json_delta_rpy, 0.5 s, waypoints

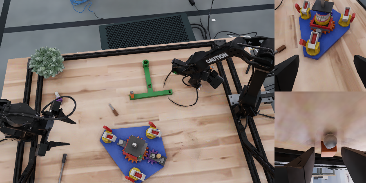R 220 -367 16, 43 -57 -70, 81 59 1, 36. L -55 237 165, -19 -78 -60, -97 23 1, 69. Camera -247 8 884, 41 -3 -91, -10 -99 -2

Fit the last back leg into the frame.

{"right": {"position": {"x": 1.9, "y": -2.4, "z": -3.0}, "rotation": {"roll": -0.1, "pitch": -0.1, "yaw": 0.0}, "grip": 0.09}, "left": {"position": {"x": 0.0, "y": 0.0, "z": -0.2}, "rotation": {"roll": 0.1, "pitch": 0.0, "yaw": 0.1}}}
